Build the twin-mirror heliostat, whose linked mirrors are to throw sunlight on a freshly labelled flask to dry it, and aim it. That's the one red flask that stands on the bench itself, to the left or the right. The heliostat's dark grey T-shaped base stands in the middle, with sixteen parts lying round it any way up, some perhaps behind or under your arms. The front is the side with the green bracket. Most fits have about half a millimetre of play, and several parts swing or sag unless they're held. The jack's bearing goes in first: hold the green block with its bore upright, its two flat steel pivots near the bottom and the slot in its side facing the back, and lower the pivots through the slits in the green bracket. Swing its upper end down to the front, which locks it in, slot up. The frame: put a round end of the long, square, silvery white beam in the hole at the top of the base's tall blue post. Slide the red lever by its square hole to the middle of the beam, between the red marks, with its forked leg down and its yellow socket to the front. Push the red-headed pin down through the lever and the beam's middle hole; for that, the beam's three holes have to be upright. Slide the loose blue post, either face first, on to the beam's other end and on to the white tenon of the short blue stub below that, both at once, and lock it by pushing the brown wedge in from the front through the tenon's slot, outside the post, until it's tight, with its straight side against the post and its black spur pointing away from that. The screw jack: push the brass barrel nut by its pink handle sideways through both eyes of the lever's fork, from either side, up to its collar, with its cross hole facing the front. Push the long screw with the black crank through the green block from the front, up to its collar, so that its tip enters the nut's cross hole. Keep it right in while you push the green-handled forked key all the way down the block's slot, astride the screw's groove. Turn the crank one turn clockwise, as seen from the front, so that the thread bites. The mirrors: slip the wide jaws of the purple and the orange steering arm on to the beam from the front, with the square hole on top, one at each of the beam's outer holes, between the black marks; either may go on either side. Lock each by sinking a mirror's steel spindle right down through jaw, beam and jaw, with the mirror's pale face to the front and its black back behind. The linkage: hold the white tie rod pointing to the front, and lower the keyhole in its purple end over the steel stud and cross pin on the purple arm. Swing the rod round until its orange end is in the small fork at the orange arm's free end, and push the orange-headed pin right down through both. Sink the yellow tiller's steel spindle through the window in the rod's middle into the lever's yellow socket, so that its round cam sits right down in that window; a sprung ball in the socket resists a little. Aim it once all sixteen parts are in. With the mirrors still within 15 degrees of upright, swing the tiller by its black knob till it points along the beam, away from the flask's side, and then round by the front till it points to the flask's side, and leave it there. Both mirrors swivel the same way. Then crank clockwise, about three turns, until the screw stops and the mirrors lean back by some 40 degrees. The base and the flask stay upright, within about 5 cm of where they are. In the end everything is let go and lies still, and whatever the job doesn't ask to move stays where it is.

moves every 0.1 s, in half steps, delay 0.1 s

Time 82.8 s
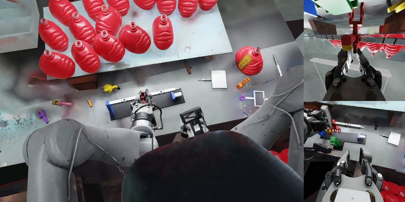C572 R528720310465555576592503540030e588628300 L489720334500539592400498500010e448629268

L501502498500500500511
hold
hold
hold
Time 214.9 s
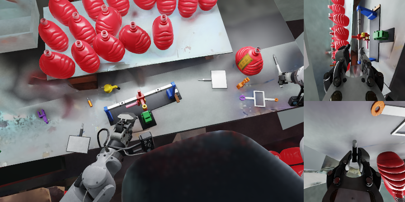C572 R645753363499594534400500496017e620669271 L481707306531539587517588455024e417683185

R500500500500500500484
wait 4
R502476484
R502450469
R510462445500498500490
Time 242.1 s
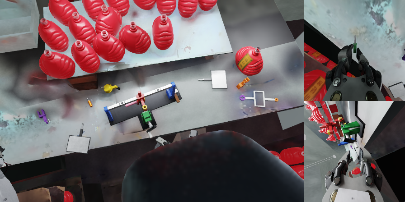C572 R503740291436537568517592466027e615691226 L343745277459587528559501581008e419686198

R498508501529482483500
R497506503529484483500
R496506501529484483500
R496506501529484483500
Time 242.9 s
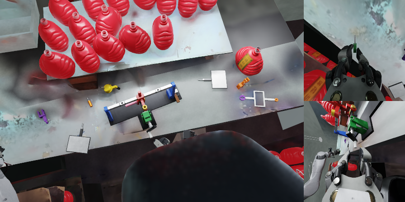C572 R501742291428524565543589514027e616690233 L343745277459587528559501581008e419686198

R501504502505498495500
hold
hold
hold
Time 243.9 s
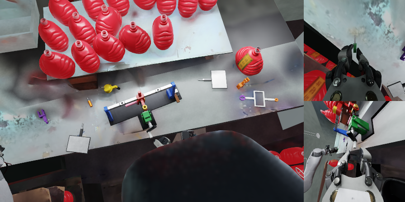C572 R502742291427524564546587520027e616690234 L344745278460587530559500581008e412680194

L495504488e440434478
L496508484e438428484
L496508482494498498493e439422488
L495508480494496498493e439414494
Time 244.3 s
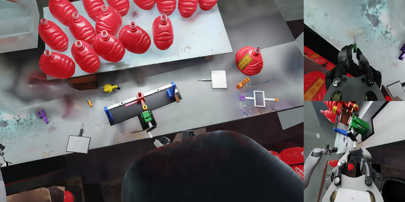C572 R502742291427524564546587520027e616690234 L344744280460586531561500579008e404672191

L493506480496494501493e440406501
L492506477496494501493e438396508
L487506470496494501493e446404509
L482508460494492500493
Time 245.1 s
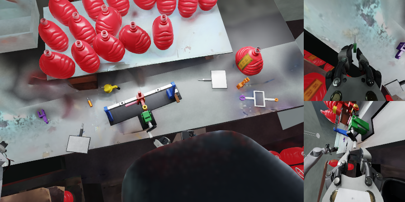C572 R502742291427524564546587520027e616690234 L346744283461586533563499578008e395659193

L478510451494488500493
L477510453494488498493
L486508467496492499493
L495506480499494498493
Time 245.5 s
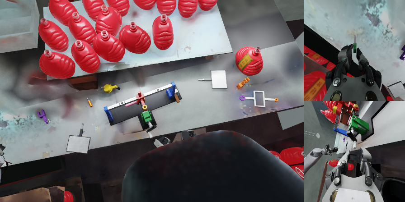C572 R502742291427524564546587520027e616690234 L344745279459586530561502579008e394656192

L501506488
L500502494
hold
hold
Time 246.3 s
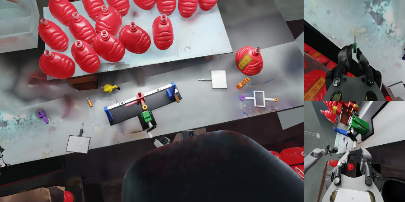C572 R502742291427524564546587520027e616690234 L344745277460588527558501581008e393654192

L549486511499496487493
L545484510501496488493
L561482506499492481493
L574480511499492479493
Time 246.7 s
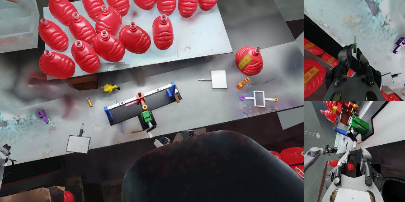C572 R502742291427524564546587520027e616690234 L355742278469592524554496584008e392653192

L543486509499496487493
L544488507499496487493
L559484505498492483493
L574480511499492479493
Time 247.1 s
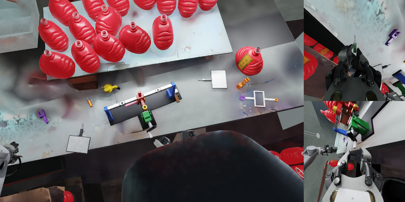C572 R502742291427524564546587520027e616690234 L366740279478595521548491587008e392653191

L544488507499496487493
L544488507499494487493
L560484508498490483493
L577480514499492479493
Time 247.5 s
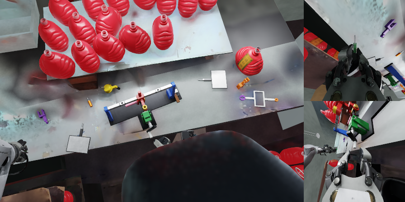C572 R502742291427524564546587520027e616690234 L377737279488597519542488590008e392652192

L547488508501496488493
L538486504499496489493
L559484505496492482493
L566478509496492482493
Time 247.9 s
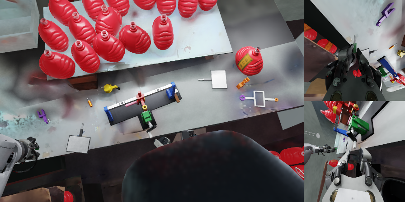C572 R502742291427524564546587520027e616690234 L389734281499598518535483592008e390647194

L535486507498496491493
L537486508501496490493
L558486509498492483493
L573482513497492479493
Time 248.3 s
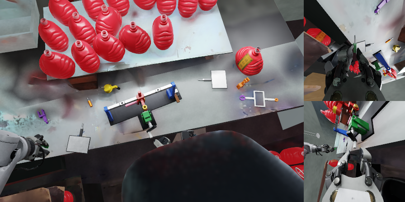C572 R502742291427524564546587520027e616690234 L399731282509598517528482594008e388640198

L543488511499496489493
L543490511501496490493
L561488512498492483493
L576486516498492477493
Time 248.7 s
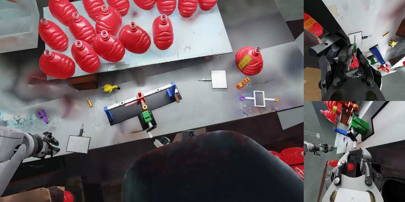C572 R502742291427524564546587520027e616690234 L410729284519597516520480596008e388638201

L544490512499496487493
L543492511499496487493
L560488516498492483493
L575486520499490479493
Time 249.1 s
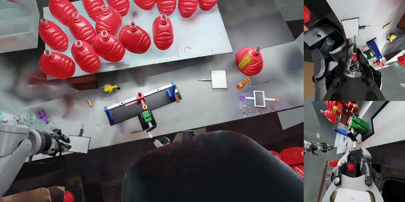C572 R502742291427524564546587520027e616690234 L421727287529594516513480597008e388638204

L546492512499496487493e502492517
L544494512499496487493e501490521
L557490519498492483493
L573490521497490479493
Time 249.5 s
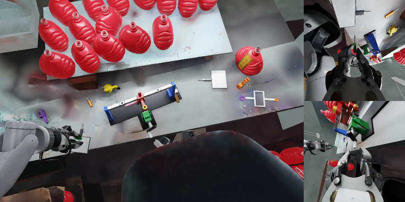C572 R502742291427524564546587520027e616690234 L432725290539591517505480598008e389638207

L544494514499494487493
L544496514499494487493
L558494522499492481493e505500526
L572492523498492477493e508500533
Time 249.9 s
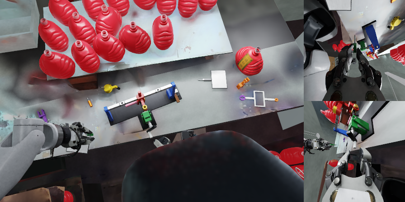C572 R502742291427524564546587520027e616690234 L444723293549585518497481598008e390640211

L540496515499494489493
L541496517499494489493
L558494522499492481493
L572494525498490477493
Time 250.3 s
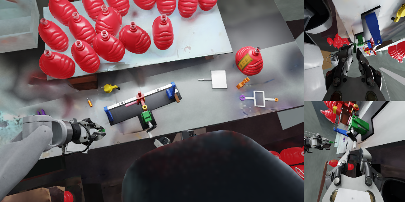C572 R502742291427524564546587520027e616690234 L454722297557580520489483598008e391641215

L542498515499494487493
L543498518499494487493
L557494525498490483493e513510528
L572494525497492479493e516514533
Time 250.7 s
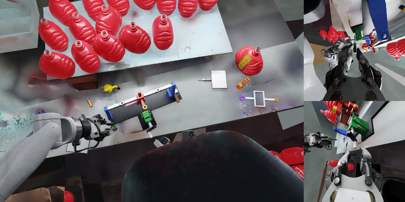C572 R502742291427524564546587520027e616690234 L465721301565572523481486597008e393644219

L542498515499496487493
L542498515499494487493
L556498523496490482493
L572494525497490479493
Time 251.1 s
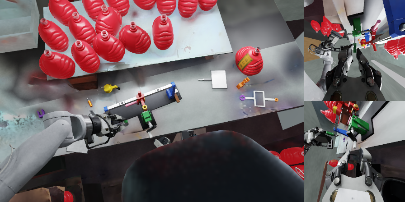C572 R502742291427524564546587520027e616690234 L476720305572565526475490596008e395646224

L543496516499494487493
L536498512499496487493
L539496518499494487493
L543498516497494487493
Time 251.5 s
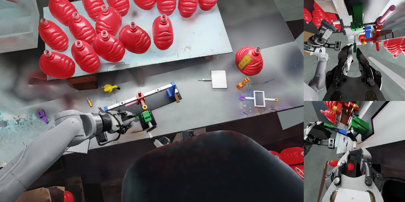C572 R502742291427524564546587520027e616690234 L485719308577557528470494595008e398650228

L533498515499494489493
L526498513500496492493
L516498508500498494493
L511504507
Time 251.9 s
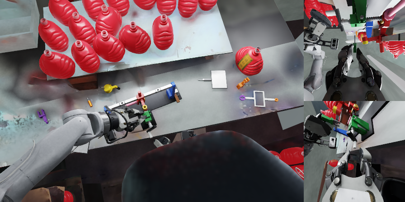C572 R502742291427524564546587520027e616690234 L492719310580552530467497594008e401653230

L509510506501498498493
L509512504501498496493
L509514504
L507516504499498498493
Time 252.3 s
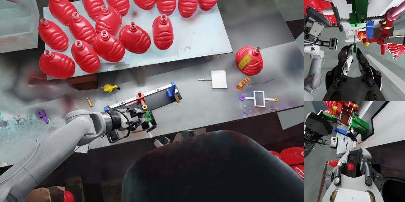C572 R502742291427524564546587520027e616690234 L493720311581551531466498594008e402655231

L507512504
L503508503
L501504502
hold
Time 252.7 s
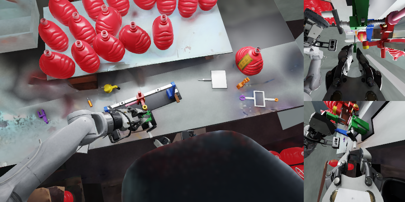C572 R502742291427524564546587520027e616690234 L494722312581550531465499594008e403656232

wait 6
R489502510498500499500
R481504518
R483500518
R485502517
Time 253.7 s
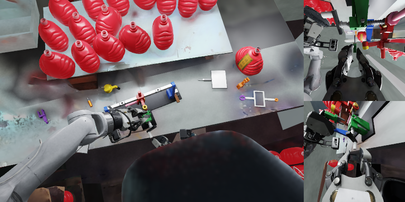C572 R499743293427525564546587519027e614691235 L494722312581550531465498594008e404656232

R488504515498500499500
R488502513
R493500511
R494502509
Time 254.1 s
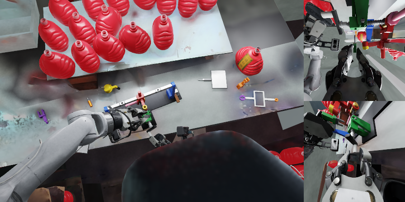C572 R497743295427525564546587519027e612693236 L494722312581550531465498594008e404656232

R491502510
R489502511
R493502511
R498500508500500500473
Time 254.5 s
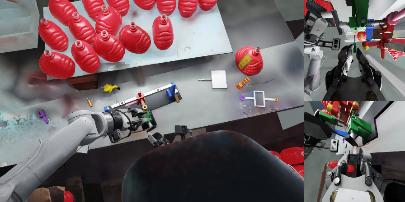C572 R495744296427525564546587519027e610693237 L494722312581550531465498594008e404656232

R499500504500500500473
R499498502500500500485
R501498502500500500489
R501500502500500500489
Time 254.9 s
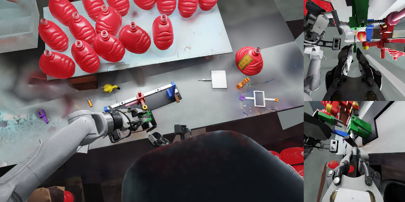C572 R495744297427525564546587519011e610694237 L494722312581550531465498594008e404656232

R501500502500500500489
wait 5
R498500506
R497500512503500503490
R497500510
R495500511
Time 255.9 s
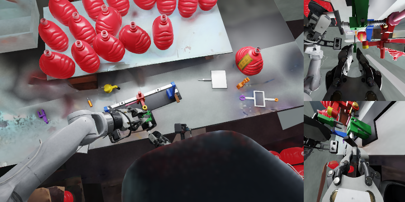C572 R495745298427524564546587519011e610694238 L494722312581550531465498594008e404656232

R493498513504500501490
R493498511
R494498509504500501490
R493498511505500503490
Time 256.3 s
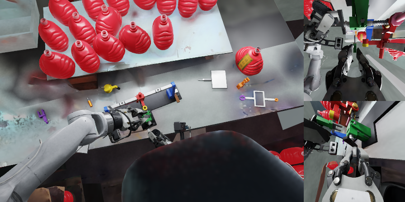C572 R494745300427523564545587521011e608694238 L494722312581550531465498594008e404656232

R494500509
R495500511
R493498513504502501490
R496498509
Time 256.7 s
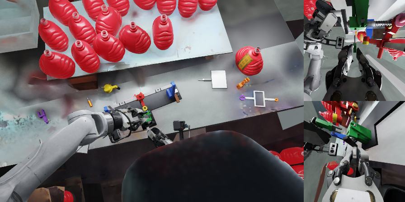C572 R494745302426521564544587523011e607695239 L494722312581550531465498594008e404656232

R497498503
R500500500500500500490
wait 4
L500506500503498503493
L500512500505498503493
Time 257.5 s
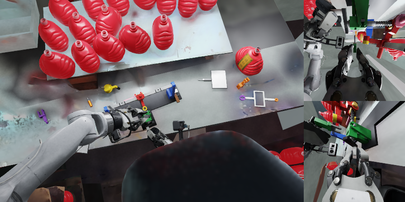C572 R493745302427520565544587523011e606695239 L494723312580550532464498593008e404656232

L502510494
L501510498
L500512500
L500512500
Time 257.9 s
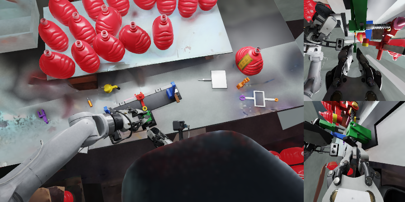C572 R493745302427520565544587523011e606695239 L494725312580550533464496593008e404657232

L500512500
L500512500501500502493
L498512499
L499512498
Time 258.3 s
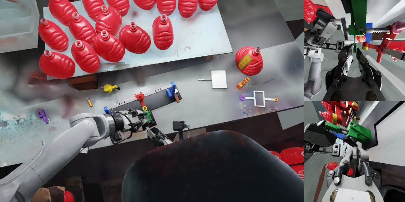C572 R493745302427520565544587523011e606695239 L494727312579551533464495593008e405658232

L499514498
L499512498
L498512499
L498516499
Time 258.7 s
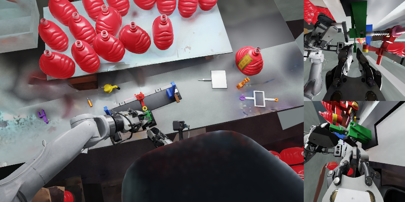C572 R493745302427520565544587523011e606695239 L494729312579551533464495593008e405659232

L498514499
L498512499
L497514497
L497514497
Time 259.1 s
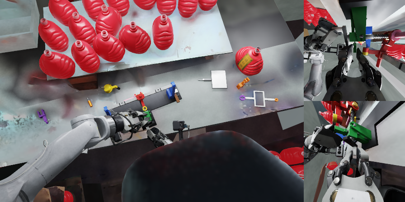C572 R493745302427520565544587523011e606695239 L494731312579551534464495593008e406660233

L498508499
L502502501
hold
hold
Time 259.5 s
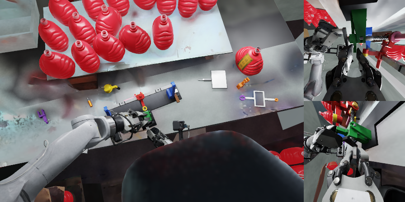C572 R493745302426520565544587523011e606695239 L494732312579551534464495593008e406660233

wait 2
L500500500500500500514
L500500500500500500514
L500500500500500500511
hold
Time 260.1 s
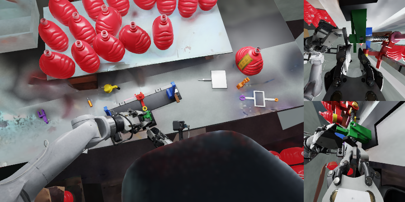C572 R493745302426520565544587523011e606695239 L494732312579551533464495593019e406660233

hold
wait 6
L483490493
L466480487
L462470471
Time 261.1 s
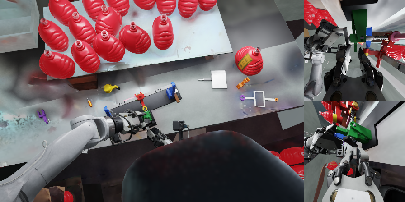C572 R493745302426520565544587523011e606695239 L492731311579551533464495593020e405659231

L469462459
L488472458
L500482469
L507490473
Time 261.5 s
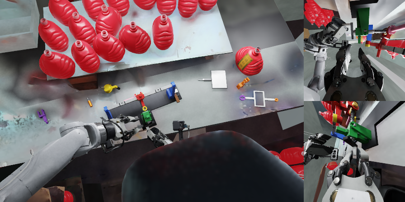C572 R493745302426520565544587523011e606695239 L488726304579551534464494593020e399655225

L504494476
L503496480
L504496485
L502496484
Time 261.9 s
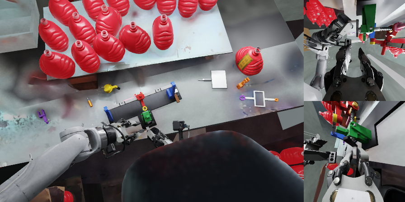C572 R493745302426520565544587523011e606695239 L489724300579551534464494593020e397654222

L502496484
L502498484
L503498490
L500500494
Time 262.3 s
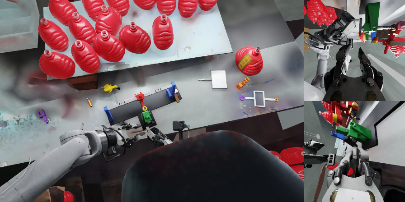C572 R493745302426520565544587523011e606695239 L489723297579551534464495593020e396653220

hold
hold
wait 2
R493492496498500499490
R486486492497502497490
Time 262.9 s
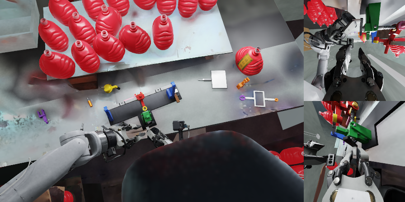C572 R493745302427521565545587523011e606695239 L489723297579551533464495593020e396653220

R486476492
R489468493
R501470496
R508474500
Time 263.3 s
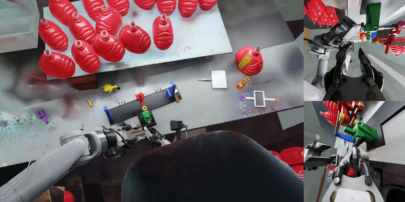C572 R491740301427522565545586522011e607695239 L489723297579551533464495593020e396653220

R516478502
R521480506
R527488507
R529494508498500499490
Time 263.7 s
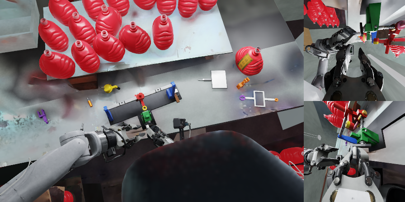C572 R494735302427522565545586522011e611693239 L489723297579551533464495593020e396653220

R530504510
R528510510497500497490
R527520509
R525526509
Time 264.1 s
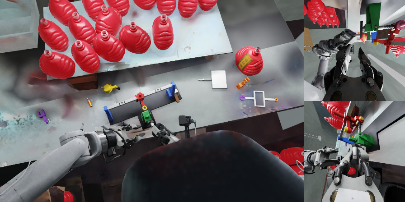C572 R498735304427523565545587521011e614691240 L489723297579551533464495593020e396653220

R519532505
R515538504
R504538499
R495536497e483514485
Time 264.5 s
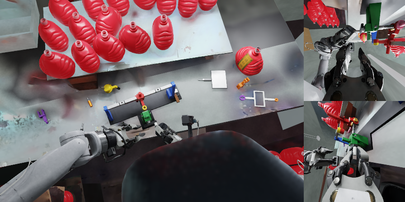C572 R501740305428523565546586520011e614690240 L489723297579551533464495593020e396653220

R487530493496500499490e479516486
R482526489
R480518489
R480512489
